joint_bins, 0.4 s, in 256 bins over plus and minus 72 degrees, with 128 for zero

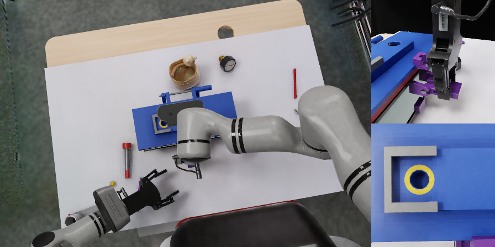R joints 70 122 -152 -61 62 70 79, 222 5 70, -3 -1 -100, 1 -100 1, 30. L joints 10 -112 115 44 -119 -59 142, 171 82 51, 31 -82 -48, -94 -35 0, 58. Camera 155 35 984, 18 -3 -98, -17 -98 0

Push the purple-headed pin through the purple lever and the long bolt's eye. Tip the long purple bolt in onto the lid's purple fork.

129 126 129 124 129 131 130 178 128 128 128 128 128 128 128 226
